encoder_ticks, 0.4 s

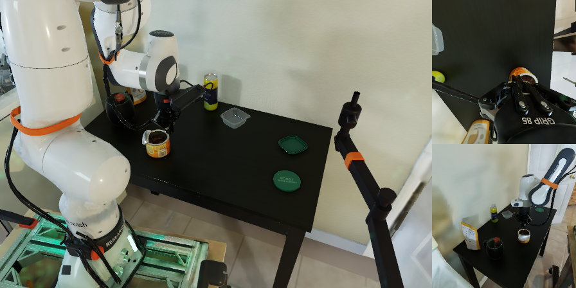R joints -21 8 18 -148 -2 156 -69, 447 -20 87, 0 1 -100, -91 40 1, 11. Camera -369 -355 792, 73 15 -66, 21 -98 1
1809,2141,2247,367,2029,3827,1261,11

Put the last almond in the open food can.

1856,2135,2256,323,1998,3864,1403,0
